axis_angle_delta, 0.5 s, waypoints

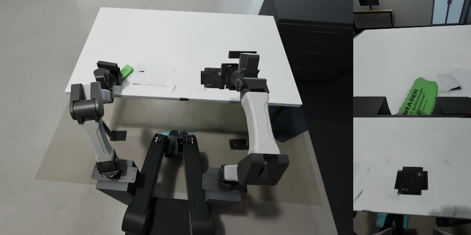R 359 -225 208, 79 8 -61, 10 -99 -1, 66. L 521 330 26, 97 -9 -21, -10 -100 -2, 18. Camera -199 -32 852, 50 2 -87, 8 -100 2

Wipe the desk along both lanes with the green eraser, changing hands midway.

right position: 2.8 4.7 -3.3; rotation: 0.03 -0.26 0.96 13.2; gripper: 5.7
left position: -5.1 6.8 -3.1; rotation: -0.04 0.67 -0.74 9.4; gripper: 2.0
